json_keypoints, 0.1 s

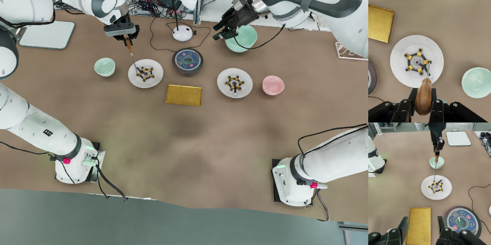R 452 -86 418, -2 71 -71, 100 2 0, 49. L 495 316 278, 2 1 -100, -26 96 0, 24. Camera -230 -12 1044, 40 3 -92, 9 -100 1
{"right": {"points": [454.3, -170.9, 503.2, 417.9, -86.6, 418.7, 486.7, -85.3, 418.3]}, "left": {"points": [492.7, 315.2, 398.0, 488.8, 337.3, 278.0, 500.5, 294.4, 278.0]}}

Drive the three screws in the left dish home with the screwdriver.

{"right": {"points": [454.4, -170.8, 503.2, 418.2, -86.5, 418.7, 486.7, -85.2, 418.4]}, "left": {"points": [486.3, 314.7, 396.1, 487.8, 325.0, 276.1, 484.8, 305.2, 276.1]}}
